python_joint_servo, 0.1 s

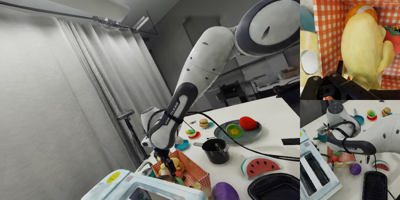R joints 4 50 1 -76 -5 138 -49, 786 51 64, 19 -4 -98, -82 54 -18, 88. Camera 343 449 469, 66 -75 -6, -69 -58 -44
arm.servo_j([0.069, 0.876, 0.010, -1.335, -0.088, 2.407, -0.852])
arm.gripper.move(0.088)

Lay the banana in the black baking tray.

arm.servo_j([0.078, 0.877, -0.002, -1.328, -0.114, 2.400, -0.844])
arm.gripper.move(0.049)
